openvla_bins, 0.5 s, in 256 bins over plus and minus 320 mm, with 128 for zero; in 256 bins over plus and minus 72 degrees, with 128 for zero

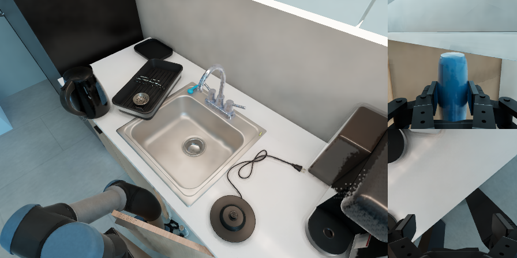R 304 311 314, 2 63 78, 5 78 -63, 85. L -77 650 1315, 99 10 -10, 13 -78 61, 31. Camera 746, -1 -62 -79

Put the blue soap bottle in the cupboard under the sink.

128 128 128 128 128 128 255 134 124 132 128 127 127 1
